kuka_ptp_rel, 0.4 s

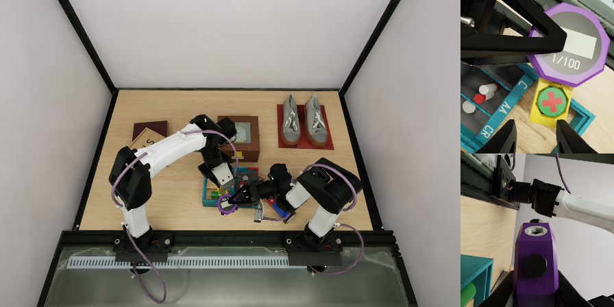R joints 38 99 13 76 -70 -105, 113 -14 131, -32 95 -7, -13 3 99, 24. L joints -45 106 91 -80 25 99, 175 22 158, -35 -24 -91, -58 81 1, 33. Camera -179 -1 961, 50 -1 -86, 0 -100 1

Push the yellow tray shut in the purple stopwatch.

R: GRIP(0.0)
L: PTP_REL {A1 3.10, A2 5.47, A3 3.98, A4 -3.91, A5 1.63, A6 1.44}
L: GRIP(27.9)
